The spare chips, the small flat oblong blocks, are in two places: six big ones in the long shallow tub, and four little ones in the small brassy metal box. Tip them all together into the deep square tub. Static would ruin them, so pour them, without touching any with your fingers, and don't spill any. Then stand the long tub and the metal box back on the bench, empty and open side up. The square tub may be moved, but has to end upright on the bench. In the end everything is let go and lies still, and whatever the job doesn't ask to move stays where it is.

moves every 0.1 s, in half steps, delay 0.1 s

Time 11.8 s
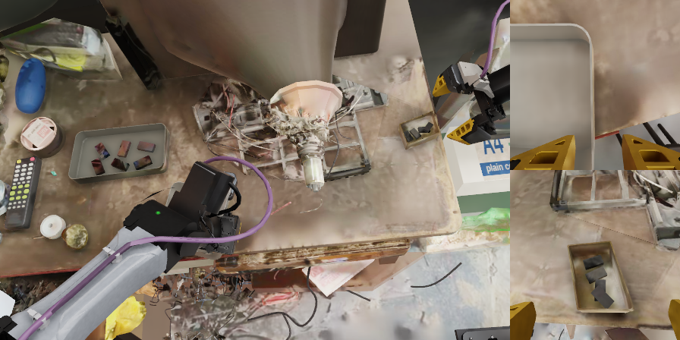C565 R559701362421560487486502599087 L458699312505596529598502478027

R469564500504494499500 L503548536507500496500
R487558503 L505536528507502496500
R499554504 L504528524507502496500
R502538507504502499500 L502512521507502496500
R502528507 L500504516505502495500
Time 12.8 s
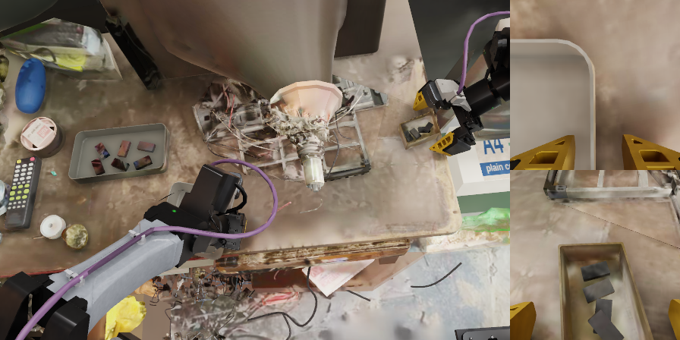C565 R554710362422561485481500598087 L459708316506594532598501479027

R502512499
R502506499498504499460 L501500498498502499474
R502502501498502499460 L501500498498500499474
R502498501500502500460 L500500500500500500490
R502498501500502500460
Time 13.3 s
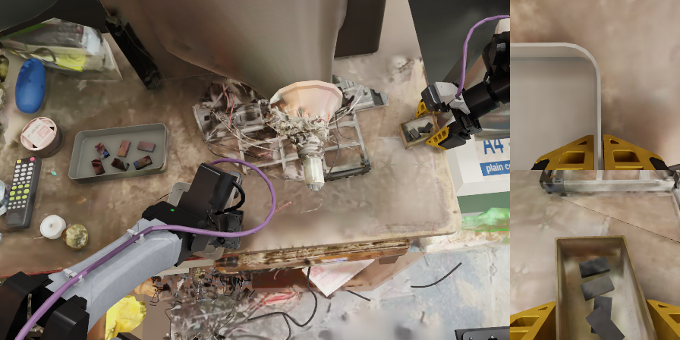C565 R554712361422561486482500598052 L459708317507594532597501478002

R502498501500502500460
R502498501501502498460
R502484501 L500486500
R502470501 L500472500
R504448501501504496490 L500452500
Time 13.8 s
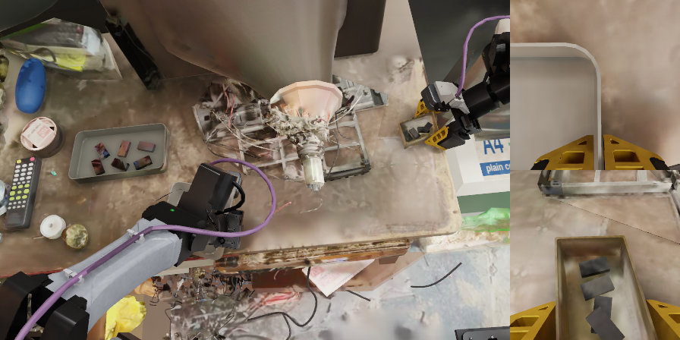C565 R554712362421560486483501599052 L459708317507594532597501478002

R504428501501506496490 L502430501
R504412501503510497490 L503416503
R504400501505512497490 L503412505
R502412499504510499490 L499432498
R500428500504510499490 L498450493
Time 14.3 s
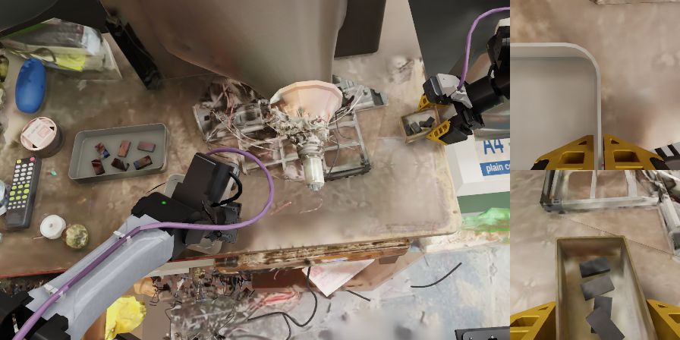C565 R554704362422561490488501599052 L459698317507594533597500478002

R501448498502506501490 L496466493
R500458500 L499470496
R501460504506502500490 L502470501
R501458504508502500490 L503468505
R501458504508500500490 L503468505
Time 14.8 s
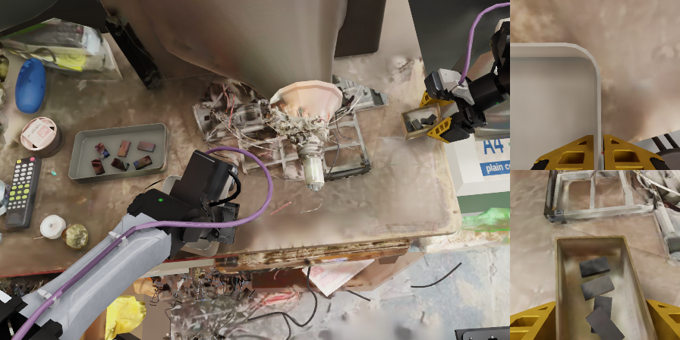C565 R554703361422561490491504599052 L458698316506595530597501478002

R501458504510500501490 L505468505
R501462504508500500490 L505472505
R501472502 L501484502
R500488500 L500496500
L499500498
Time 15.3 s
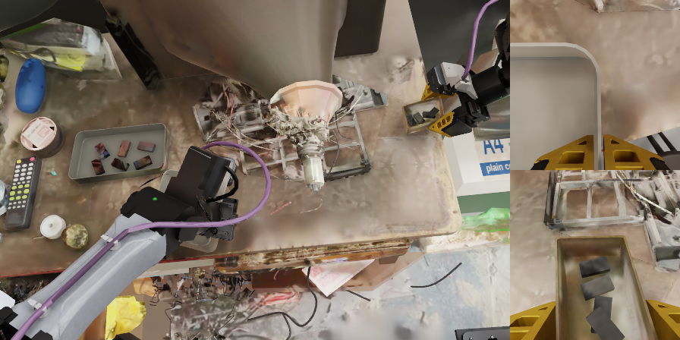C565 R554697362422562493491499600052 L459694317507594532597501478002

hold
hold
hold
hold
hold
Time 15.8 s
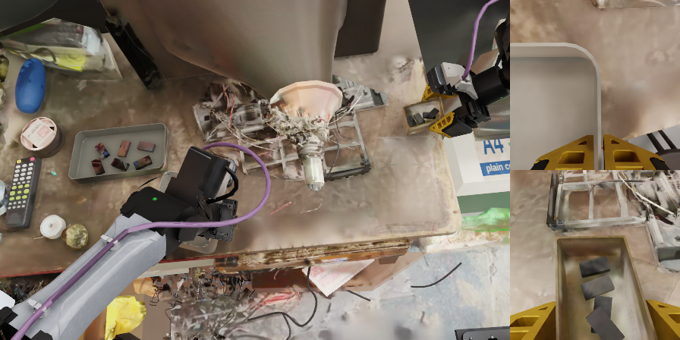C565 R554697361422562492491501600052 L458694316506595531597501478002

hold
hold
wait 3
L502496486498502501500
L504492470495502503499
L516480436495510503500
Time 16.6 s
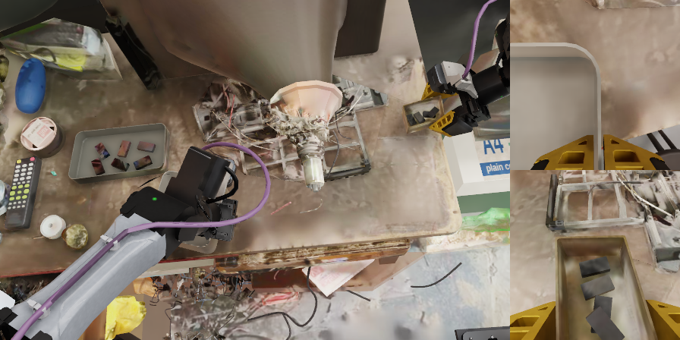C565 R554697362422562493491500600052 L458693316507595531597501477002

L529468408495516505500
L545462382496526505500
L551468369496528507500
L561474369495532509500
L567476377496534507500
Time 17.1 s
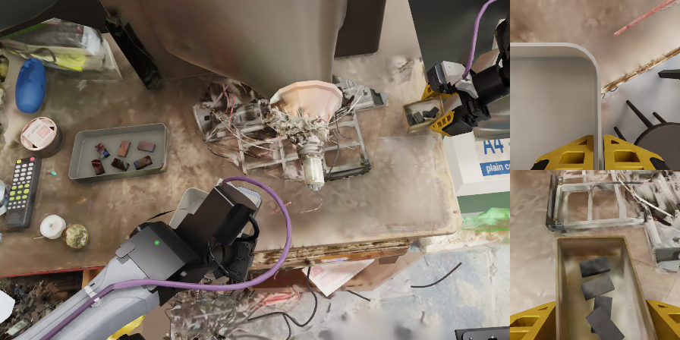C565 R554697362422562493491500600052 L473684294517594530589499454002

L582476392498536508500
L593474401500538506500
L612484419500544506500
L622494432502548509500
L631506470504552509500
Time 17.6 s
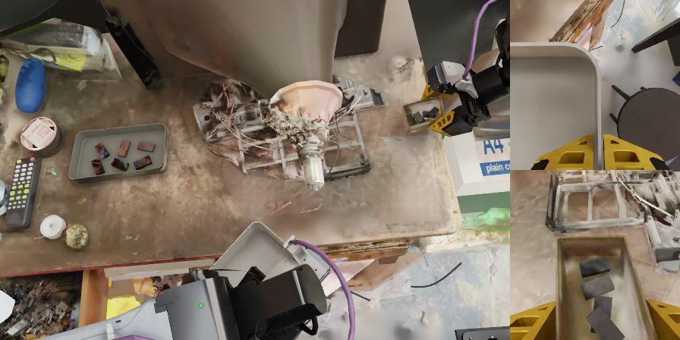C565 R554697362422562493491500600052 L495677273526594521569498427002

L644510496505560505500
L648520528503564503500
L652526544502566501500
L643536568502566499500
L635544581501566498500
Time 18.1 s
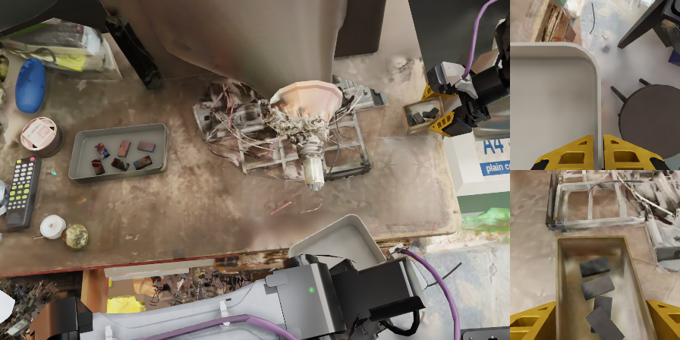C565 R554697362422562493491501600052 L523678277528595513540501409002

L615560594501566498500
L602572605501564498500
L570582608500558500500
L551586607498552499500
L531588590498542499500
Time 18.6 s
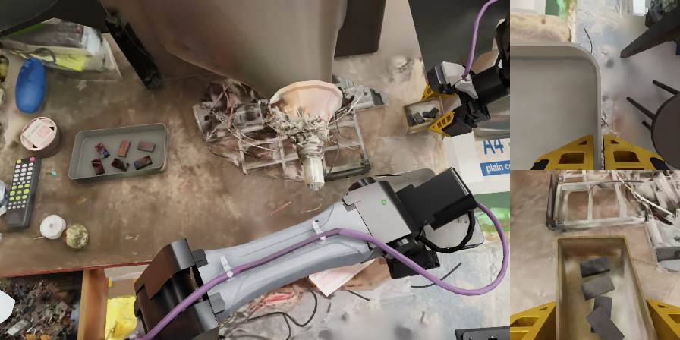C565 R554697362422562493491501600052 L542688301533594506511502401002

L521590574498536499499
L512592541496526501500
L513590520496518499500
L512578503496512499500
L509572496496508499500
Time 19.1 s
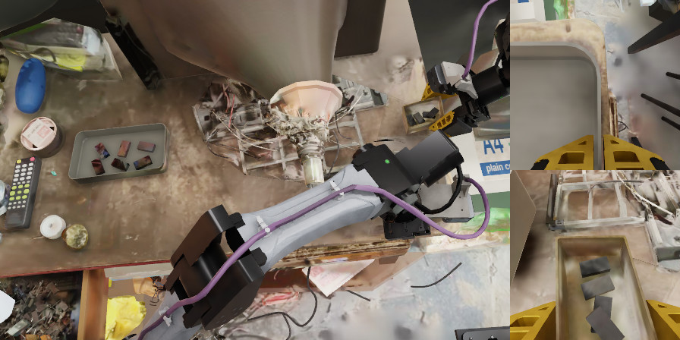C565 R554697362422562493491501600052 L544698311533594503500503400002

L500572492494506500500
L493576488493504504500
L493568488493504504500
L497558489493504504500
L499554489493504504500
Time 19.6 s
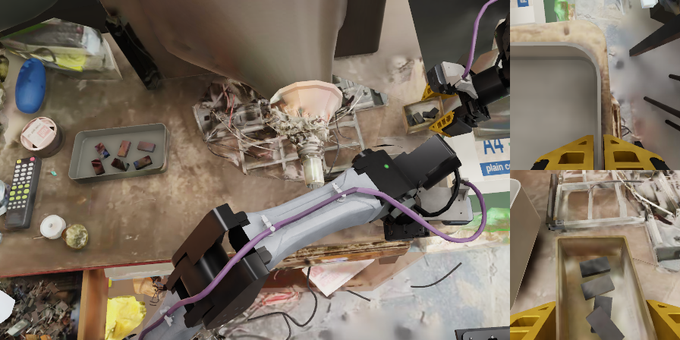C565 R554697362422562493491501600051 L544701311534594503499504400002

L497554489493504504499
L497552489493504504500
L496552491493504504500
L494548490493504504500
L494532490495504503499
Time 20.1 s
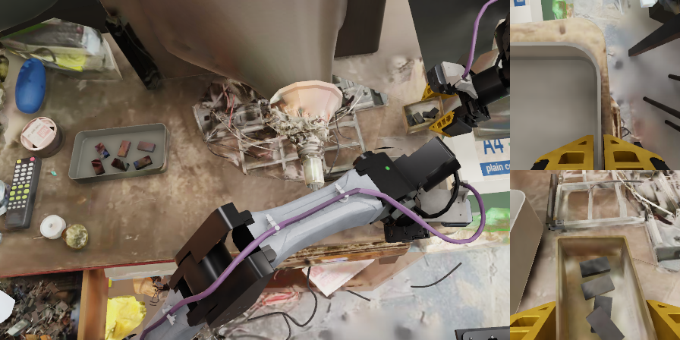C565 R554697362422562493491501600051 L544707310533595501498501400002

L499512496
hold
hold
hold
L496500499499500502526
L496502499499500502526
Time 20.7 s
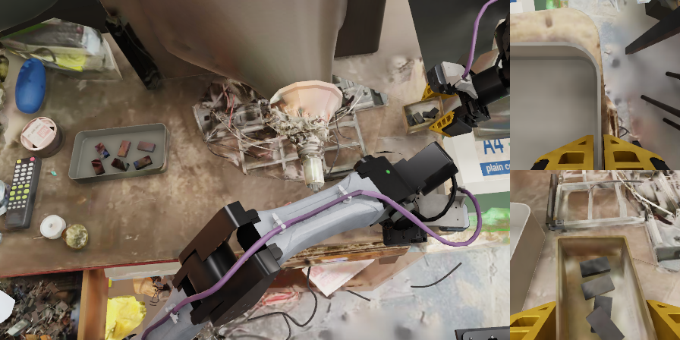C565 R554697362422562493491501600051 L544708310533594500497501400009

L498500499499498502518
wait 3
L492488498497498503500
L486478496496498507500
L485440496496496505500
L485400496499494504500
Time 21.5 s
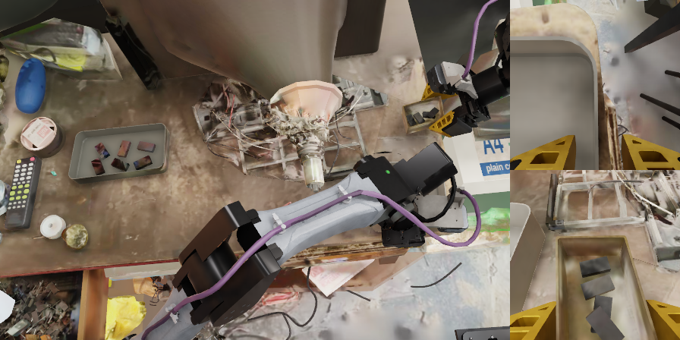C565 R554697362422562493491501600051 L543708309531595498497499400027

L470368473506484502500
L450344447510474501500
L419342426513464499500
L401356408515462498500
R504496495503500497490 L374392424513460499500
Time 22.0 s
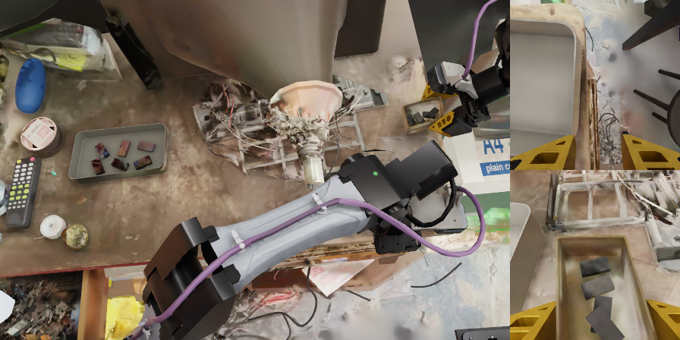C565 R554697362422562493491501600051 L534686299531595504508501400027

R507490491507500491490 L356420450511456499500
R508474471511500482490 L345438484509456496500
R511454451518500474490 L339444504510456492500
R515430438531500461490 L338450532511454491500
R517416436543500450490 L340458547511454491500
